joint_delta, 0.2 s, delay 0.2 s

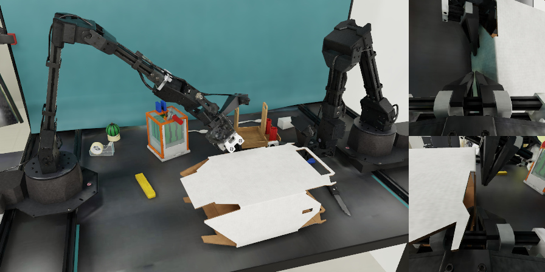R joints 12 31 62 8 -84 -1, -57 -76 56, -8 98 -15, 100 9 2, 2. L joints 1 16 25 -49 21 34, -41 -20 90, -25 -57 -78, -94 -6 35, 0. Camera -811 277 627, 84 -21 -49, -24 -97 0

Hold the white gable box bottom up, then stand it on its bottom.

R501500500501500500498 L526448513537521473540
